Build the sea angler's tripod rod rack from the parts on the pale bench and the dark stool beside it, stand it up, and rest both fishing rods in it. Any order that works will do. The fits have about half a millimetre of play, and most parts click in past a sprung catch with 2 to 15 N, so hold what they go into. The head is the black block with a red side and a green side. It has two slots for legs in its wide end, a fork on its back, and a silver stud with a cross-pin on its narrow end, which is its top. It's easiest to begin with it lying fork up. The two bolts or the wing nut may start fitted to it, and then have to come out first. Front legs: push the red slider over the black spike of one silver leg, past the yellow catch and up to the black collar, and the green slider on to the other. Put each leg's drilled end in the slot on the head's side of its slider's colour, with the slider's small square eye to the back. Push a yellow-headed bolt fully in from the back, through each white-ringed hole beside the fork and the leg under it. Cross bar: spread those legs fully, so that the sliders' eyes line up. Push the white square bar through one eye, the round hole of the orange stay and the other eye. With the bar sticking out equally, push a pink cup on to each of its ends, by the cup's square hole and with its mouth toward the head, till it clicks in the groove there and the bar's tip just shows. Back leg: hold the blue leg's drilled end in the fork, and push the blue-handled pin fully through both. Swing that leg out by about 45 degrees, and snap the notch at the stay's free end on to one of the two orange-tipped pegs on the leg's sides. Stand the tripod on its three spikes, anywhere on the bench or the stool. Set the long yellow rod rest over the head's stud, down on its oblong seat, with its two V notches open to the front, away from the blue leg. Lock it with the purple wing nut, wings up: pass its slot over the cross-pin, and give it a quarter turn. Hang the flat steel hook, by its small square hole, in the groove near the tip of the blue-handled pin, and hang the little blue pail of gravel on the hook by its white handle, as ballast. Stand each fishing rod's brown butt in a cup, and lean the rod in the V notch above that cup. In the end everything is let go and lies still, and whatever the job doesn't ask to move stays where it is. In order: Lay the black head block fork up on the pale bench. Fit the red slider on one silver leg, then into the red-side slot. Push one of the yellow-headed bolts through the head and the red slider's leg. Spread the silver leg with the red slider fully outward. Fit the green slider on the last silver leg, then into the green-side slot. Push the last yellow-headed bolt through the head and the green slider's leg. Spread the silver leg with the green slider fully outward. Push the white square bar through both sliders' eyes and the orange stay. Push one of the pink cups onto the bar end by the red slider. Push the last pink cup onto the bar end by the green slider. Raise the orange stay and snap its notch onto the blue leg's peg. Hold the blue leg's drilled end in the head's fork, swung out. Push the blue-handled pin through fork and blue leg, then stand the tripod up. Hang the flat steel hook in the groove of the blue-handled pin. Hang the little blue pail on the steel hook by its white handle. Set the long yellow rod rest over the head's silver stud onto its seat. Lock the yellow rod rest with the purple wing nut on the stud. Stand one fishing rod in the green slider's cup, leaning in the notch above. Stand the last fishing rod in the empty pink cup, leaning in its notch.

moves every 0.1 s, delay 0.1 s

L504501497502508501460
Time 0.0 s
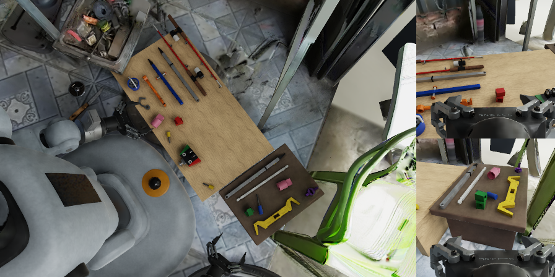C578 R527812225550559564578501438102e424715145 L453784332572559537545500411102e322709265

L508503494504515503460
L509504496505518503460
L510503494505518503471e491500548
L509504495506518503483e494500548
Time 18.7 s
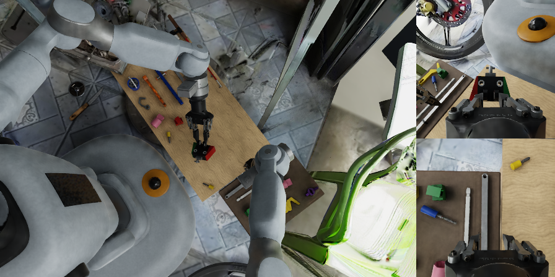C578 R541808281494600498440498580040e530687207 L498786305512565425408535516027e410694364

R505501494 L510489502488484500490
R505501495 L509491503489483500490
R505501495 L508492503489483500490
R505501494 L507495502489484501490e475516495
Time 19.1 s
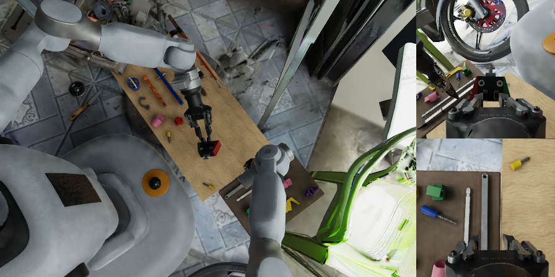C578 R541808281494600498440498580040e530687207 L502782307531552420407535487027e401698364

R505501494 L509497502490484501490e476517493
R505501495 L510497501490482501490
R505501495 L509497502490482501490
R505501494 L507498501490483502490
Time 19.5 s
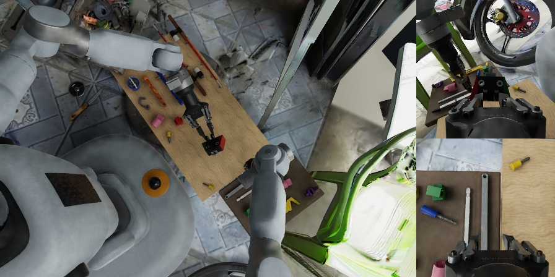C578 R541808281494600498440498580040e530687207 L507782309550542424413530460027e392702362

R505501494 L508499502491483502490
R505501495 L508499502492483502490
R505501495 L508499501492483503490e478510492
R505501494 L508498501492483504490e479510492
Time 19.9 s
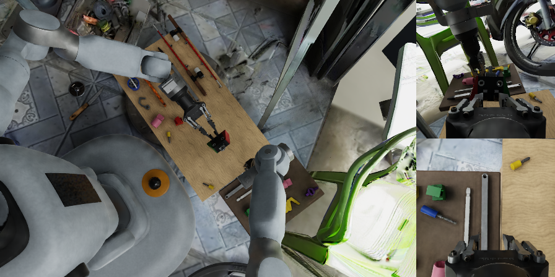C578 R541808281494600498440498580040e530687207 L510782312566537435426521436027e384704361

R505501494 L509496501492483503490
R505501495 L508497502493483504490
R505501495 L508498501493483505490
R505501494 L508497500493483505490
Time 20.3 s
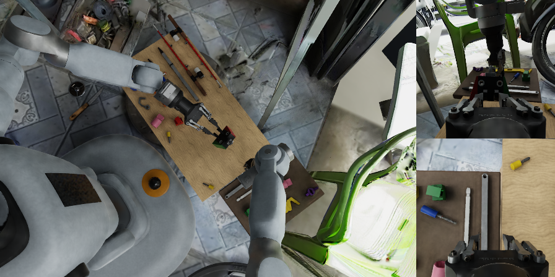C578 R541808281494600498440498580040e530687207 L514782314579537451444509418027e377707358

R505501494 L509497501494483505490
R505501495 L508497501494483506490
R505501495 L509496501494483506490
R505501494 L509496500495484507490
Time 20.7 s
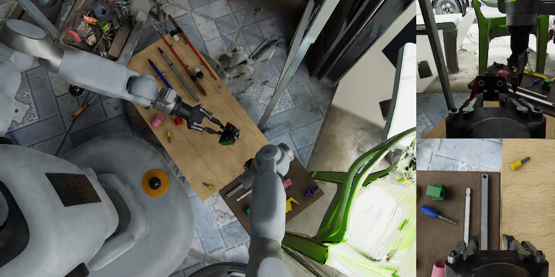C578 R541808281494600498440498580040e530687207 L518783317586541470467498405027e374709356

R505501494 L509496499495484507490
R505501495 L511495499495484507490e500516487
R505501495 L510497499495485508490e503518485
R505501494 L511499501495484509490
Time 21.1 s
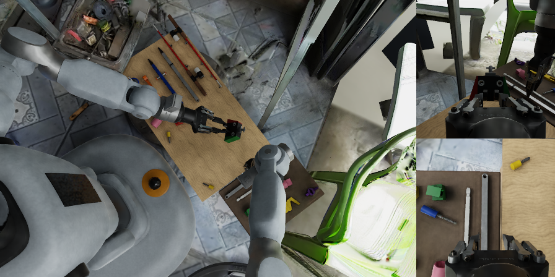C578 R541808281494600498440498580040e530687207 L521783319585551488492490401027e375714352

R505501494 L511503502496484509490
R505501495 L511505500497486510490
R505501495 L510509501497486511490
R505501494 L512508504497486511490
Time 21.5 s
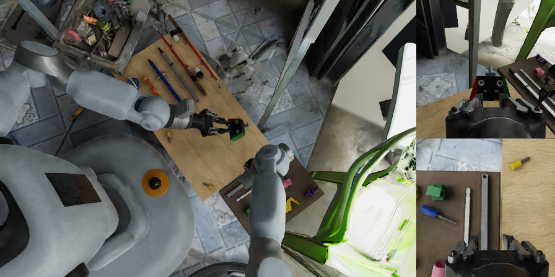C578 R541808281494600498440498580040e530687207 L524787321576565504516487402027e382721346

R505501494 L512510505497486511490
R505501495 L512511507497486512490
R505501495 L512513506497486513490
R505501494 L513512507498487513490e545502490
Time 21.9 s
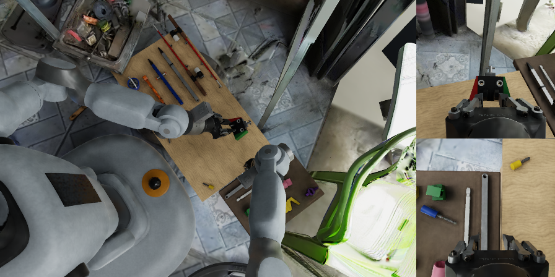C578 R541808281494600498440498580040e530687207 L528793323560578515538488408027e396727338

R505501494 L512514506498488514490e548495495
R505501495 L512514510499489515490
R505501495 L512515507498490515490
R505501494 L508509505499494509490e532489499
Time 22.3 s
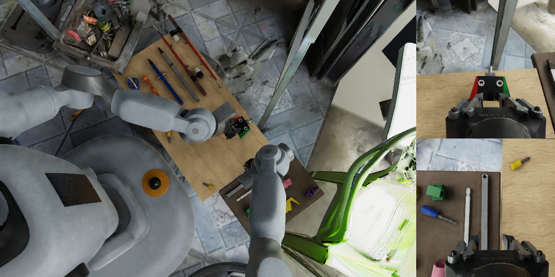C578 R541808281494600498440498580040e530687207 L531800325539590520554495416027e413727334

R505501494 L506508505499495506490e526485506
R505501495 L503511507500496508490
R505501495 L504511504500496507490
R505501494 L503506502500497504490
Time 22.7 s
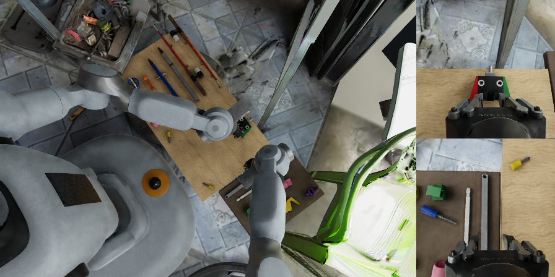C578 R541808281494600498440498580040e530687207 L533804327529593521559500420027e423723333

R505501494 L501505502e511486511
R505501495 L501505501e510483516
R505501495 L501505504
R505501494 L500507501
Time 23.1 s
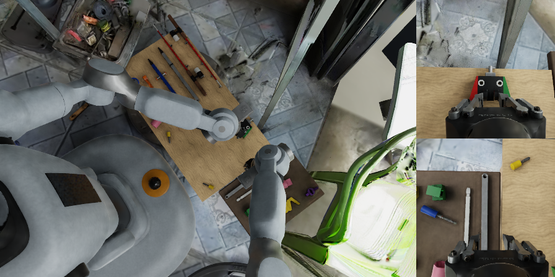C578 R541808281494600498440498580040e530687207 L533806327527594521561500421027e427719335

R505501494 L500507499
R505501495 L500505498e507489508
R505501495 L500503498e507489508
R505501494
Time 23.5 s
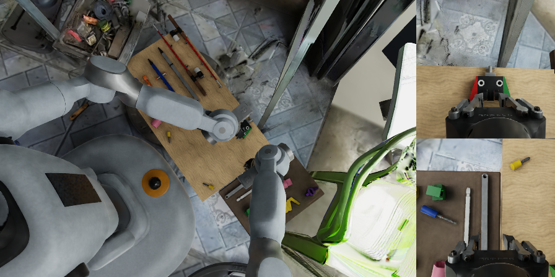C578 R541808281494600498440498580040e530687207 L534808327528594521561500421027e429718336

R505501494
R505501495
R505501495
R505501494
R505501494
R505501495
R505501495
R505501494
R505501494
R505501495
R505501495
R505501494
R505501494
R505501495
R505501495
R505501494
R505501494
R505501495
R505501495
R505501494
R505501494
R505501495
R505501495
R507502493500504496500 L499501499500500501516
R508502492502508493500 L500500499500500501516
R506503488498502498500 L500500499500500500514
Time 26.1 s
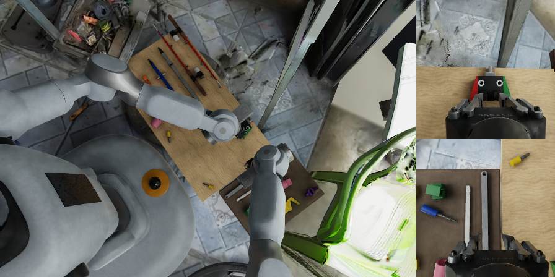C578 R543808281499600500445499584040e530686207 L533809328527594522561501421037e429716338

R506503486494495505500e503491515 L502497498500500499505e504491507
R510502492495497503500e504487517 L496486496499502499500e497488516
R514500493497500498500 L491473497500505499500
R507501494 L485476499500511497500
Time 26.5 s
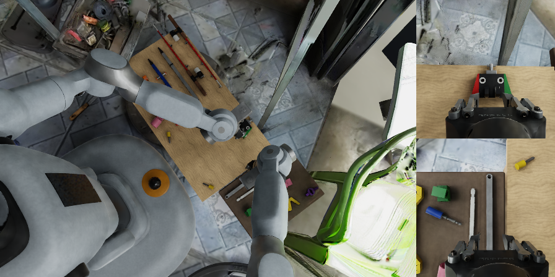C578 R543809279494600495441500581040e531684209 L531805328527594521559501419041e426713343

R505501495 L481483498499517495500
R504501496e503488505 L474489502499518495500
R504501496e504486507 L474489500499519495500e466474535
R507500494 L474491500499520495500e469468534
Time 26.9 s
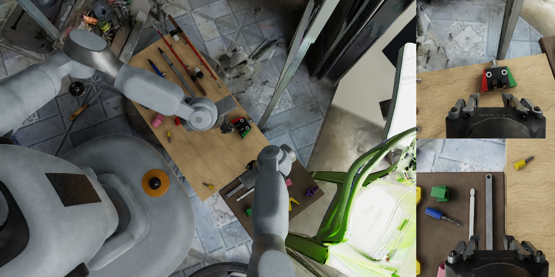C578 R543809279494600495441500581040e532682210 L522800328538592511537496407041e413707354

R506500494 L475491504500520495500
R505500496 L473494503499519496500
R504500496e502490505 L473496501499519496500
R504501496e503488507 L473498503499518496500e476469519
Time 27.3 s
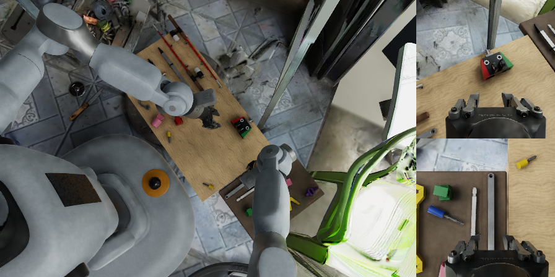C578 R543809279493600496442500581040e532680212 L512798330546589499509494401041e401696365

R507500494 L473499503499518496500e479468517
R506500495 L473499505500519496500
R505501496 L472500504499519496500
R504501496e502491505 L473501504499518496500
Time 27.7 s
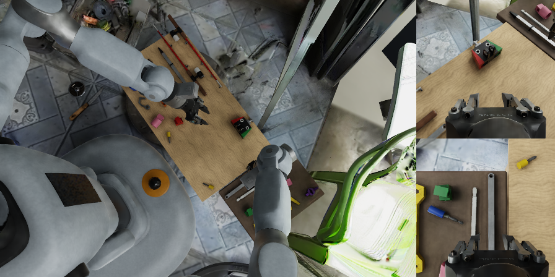C578 R543809279494600495441500581040e533677214 L501798332549586484481493402041e391686370

R504501496e502489507 L474501506500518496500
R507500494 L474502506500518496500
R506500495 L474503507499518496500
R504501496 L473506507499518496500
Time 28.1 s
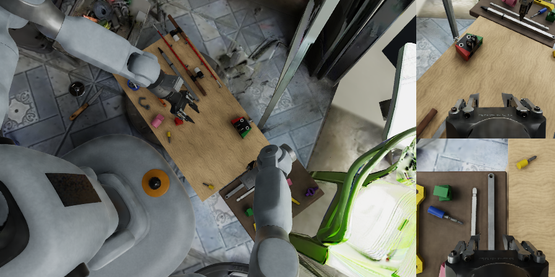C578 R543809279494600495441501581040e533675216 L490798333548582469454494412041e384680372

R504501496 L474507508500517495500
R504500496e501491507 L476509507500516496500
R504500497e501489508 L479508506499513497500
R505499498 L485506506499510498500
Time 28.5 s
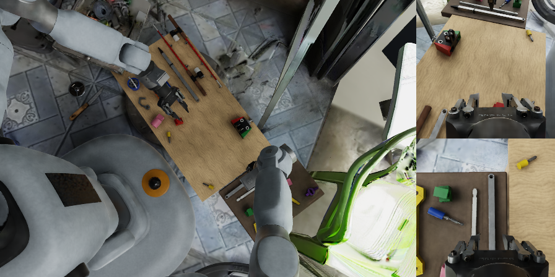C578 R544809278494600495442501581040e533674217 L480801335545579457434497425041e381678372

R503500499 L491504504500506499500
R502500499 L493503502500505499500
R502500499 L493502499500506498500
R502500499e500492507 L493504501500505498500
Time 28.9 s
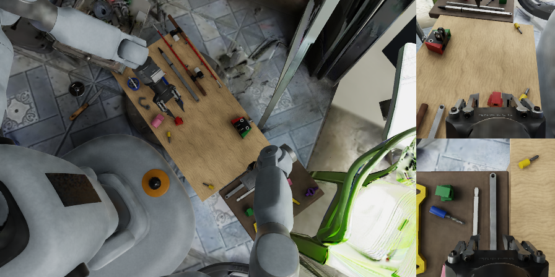C578 R544809278495600495441501581040e533672218 L476803337542578454427499431041e381678372

R502500499e500490509 L493503499499505499500
R504499498 L493504499499505500500
R503499498 L494503499500505499500
R502500499 L494503499500505499500e497505498
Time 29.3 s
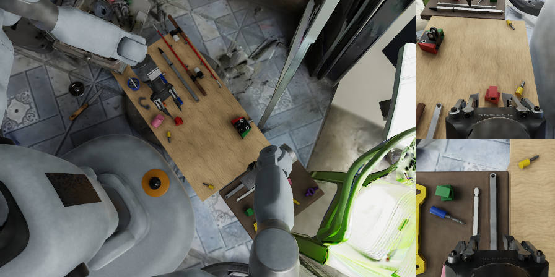C578 R544809278495600495442501581040e533670220 L474804337540577451423500437041e381679372

L495502498499503499500
Re500494505
Re500494505
R503499499
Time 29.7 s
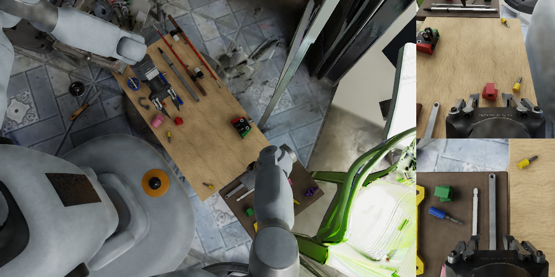C578 R544809278495600495441501581040e533669221 L472805337539576449421500439041e381680372

R502499499
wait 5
R500507499500500500490 L503505496500500501493
R499512500501500500490 L505509493500501501493
R498514500500500501493 L506510492500501500495
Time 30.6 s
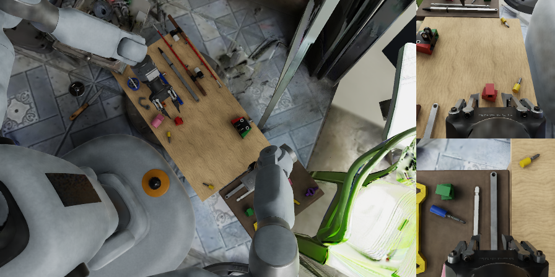C578 R544811278495600496442501581032e533670222 L473806335539576448420499439036e382681371

R498510499 L503507497
R499508500 L502507498
R499508499e498500508 L503507497
R499509499e498500509 L503507496
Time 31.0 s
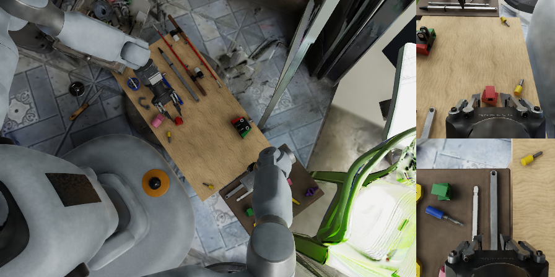C578 R543814278494600495442500581030e532672223 L475809334539576448420500439035e384683371

R501508499 L503506496
R502507500 L503506497
R499506499 L502505498
R499503499 L501503500
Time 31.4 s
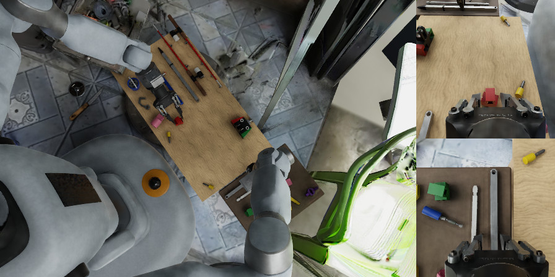C578 R544817278494600495442501581030e532673225 L476811333539576448420499440035e386684371

hold
hold
hold
R500502501501500500469 L500501500500500500464
R500502501501500500469 L500501499500500500464
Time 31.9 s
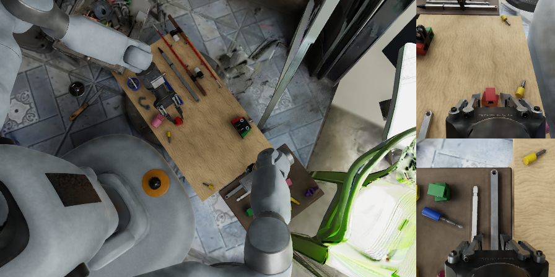C578 R544817278494600495441500581019e532673226 L476811333539577449420500439024e386685371

R500501499500500500480e499497505 L500501499500500500476
R500501499500500500489e499497505 L500500499500500500484
R501501498499499499489 L500500499500500500484
R500501498499500499489 L500501500500500500484
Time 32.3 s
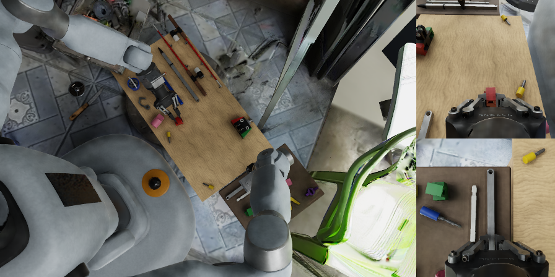C578 R544817278494600496441500581012e531672227 L476811333539576449420500439017e386685370

hold
hold
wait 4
R500487499 L500488498
R500474500500502500490 L500475497501499500490
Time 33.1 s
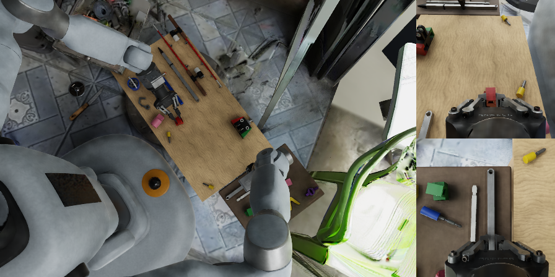C578 R543816278495600495441501581012e532671226 L475810332538577449421499439017e385684371

R500477506501507499490 L503474484502496498490
R499487509501511499490 L505482470503494497490
R494494507501509500490 L501488465502496498490
R497496506501510499490 L499491464502496498490
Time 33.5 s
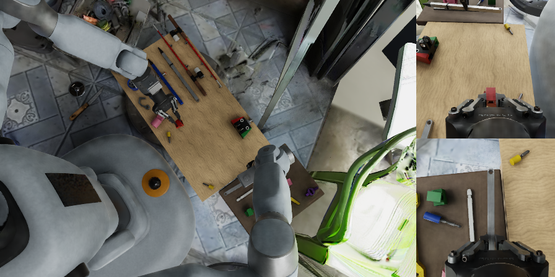C578 R543810280495600496452501588012e533667225 L477803325544578455425504434017e380681371

R497496507500512499490 L500493464503494497490
R496497508500512499490 L499493459503494498490e489510495
R495498508501512499490 L498493459503494498490e491513495
R493499507501512500490 L502490459502494497490
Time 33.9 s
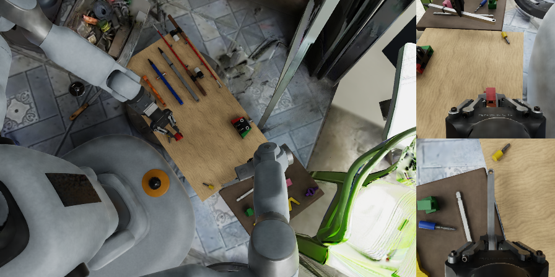C578 R542809283497600497469502595012e533667224 L477802312551579466433511427017e377684370

R495499506500512500490 L501491459502494497490
R496498506500515499490 L506491469502495497490
R495498508501517499490 L509493479501497499490
R493498509501518500490 L516493497
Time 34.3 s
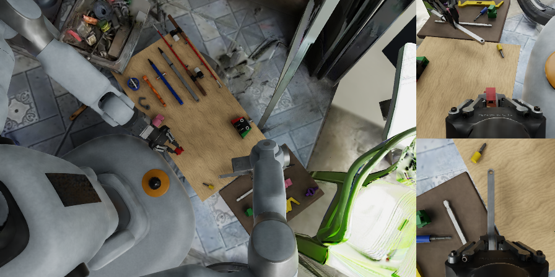C578 R541808286498600499490501600012e533668224 L479800301555579473439515422017e378688369

R494498507501519500490 L519494507
R494498508501518500490 L513496511
R494498507501518500490 L507497506e498502499
R494498508501518500490e499512492 L502499501e496502499
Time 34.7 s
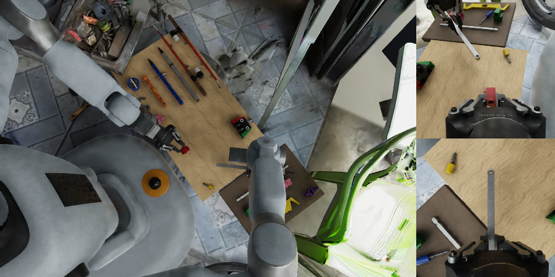C578 R539807289499600500518500598012e533671222 L484798302555579473439516422017e380689368

R494498507501518500490e499513492
R493499509501519500490
R493499509501519500490
R493498510502518500490
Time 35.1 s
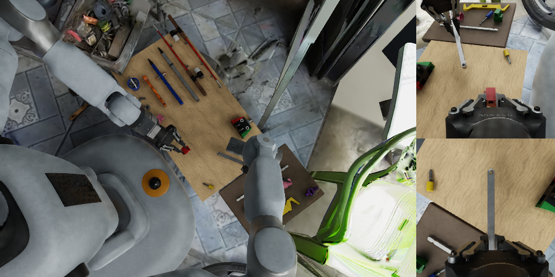C578 R538806292501600501545499589012e532674220 L484798302555579473439516422017e380690368

R493498510502518500490
R493498509502518501490
R493498510502518501490
R493497511505516503490
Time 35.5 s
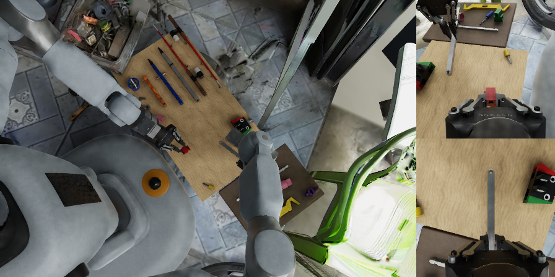C578 R536806296502600503567497574012e532678218 L484798302555579473439516422017e380690368

R492497513509515506490
R494498511511515507490
R494498512512514506490
R492497512511514506490
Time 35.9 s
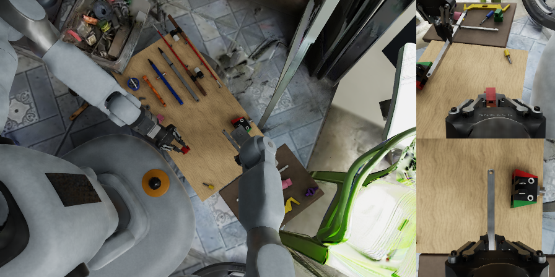C578 R534804301496598518582493557012e531683211 L484798302555579473439516422017e380690368

R491497512511514506490
R492497512511515505490
R492497511510516504490e496510481
R491497512509516504490e496509485
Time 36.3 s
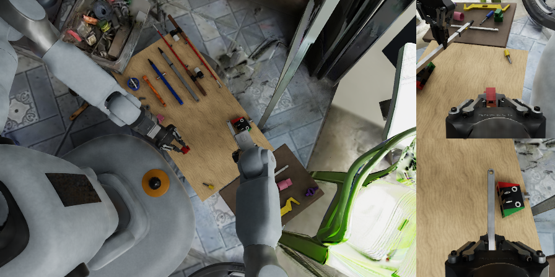C578 R532803307495594534593492536012e529689202 L484798302555579473439516422017e380690368

R492497511508516503490
R492497511507517503490
R491497511506517503490
R491497513505518503490e494512498
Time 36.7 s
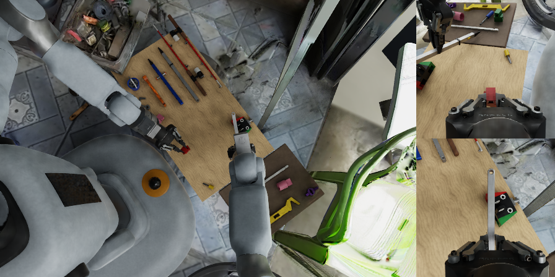C578 R530802312503590543599492511012e526695197 L484798302555579473439516422017e380690368

R491497512504518503490e495510503
R491496513502517502490
R489496515501518503490
R489495516500518503490e492515516
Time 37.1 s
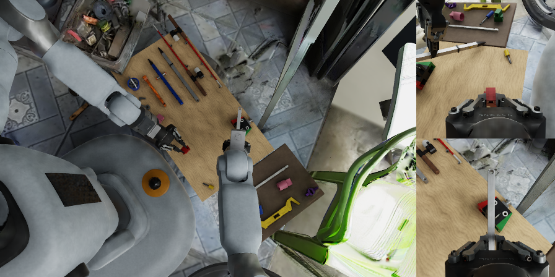C578 R529801316512589544598495483012e523701199 L484798302555579473439516422017e380690368

R489495516499517504490e495509522
R492494516497516503490
R495494517496517504490
R493496516494517506490e495504535
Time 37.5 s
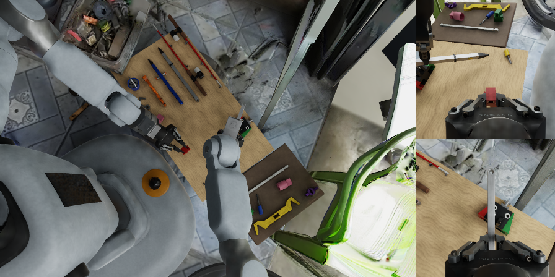C578 R525799321517592535591499458012e520705208 L484798302555579473439516422017e380690368

R494496516493516506490e497497538
R499494517494514505490
R500495514495513505490
R501496511496511504490e501489526
